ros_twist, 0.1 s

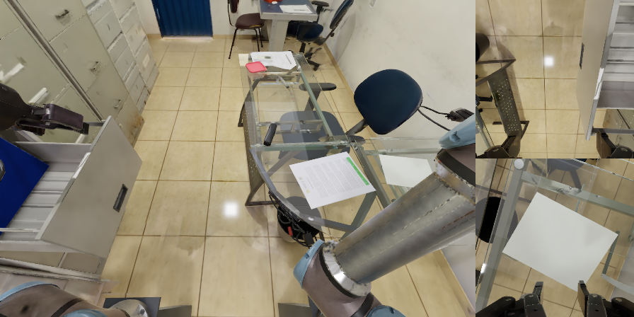R 481 -773 159, -6 -7 -100, 31 -95 5, 43. L 370 358 430, 47 -1 -88, 1 100 -1, 88. Camera 75 -4 732, 58 -1 -81, -1 -100 1

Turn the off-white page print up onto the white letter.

right_twist: {linear: {x: 0.011, y: -0.037, z: -0.026}, angular: {x: 0.06, y: -0.02, z: -0.25}}
right_gripper: {position: 0.039}
left_twist: {linear: {x: 0.000, y: 0.000, z: 0.000}, angular: {x: 0.00, y: 0.00, z: 0.00}}
left_gripper: {position: 0.088}
